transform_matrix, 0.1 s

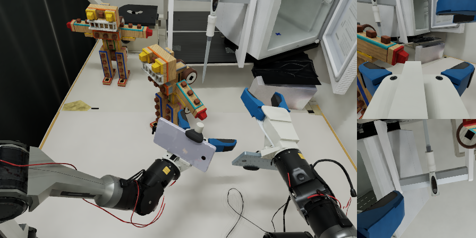R 331 -264 270, 99 6 -10, -4 98 19, 75. L 311 -141 178, 79 -61 -2, -61 -79 -2, 0. Camera -136 -16 705, 66 -5 -75, -3 -100 5
right matrix: -0.111 -0.043 0.993 0.331 0.186 0.981 0.064 -0.264 -0.976 0.192 -0.101 0.270; gripper: 0.075
left matrix: -0.002 -0.607 0.795 0.311 -0.029 -0.794 -0.607 -0.141 1.000 -0.024 -0.016 0.178; gripper: 0.000

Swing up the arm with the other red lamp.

right matrix: -0.111 -0.044 0.993 0.331 0.183 0.981 0.064 -0.264 -0.977 0.189 -0.101 0.270; gripper: 0.076
left matrix: -0.004 -0.602 0.798 0.314 -0.004 -0.798 -0.602 -0.141 1.000 -0.006 0.001 0.205
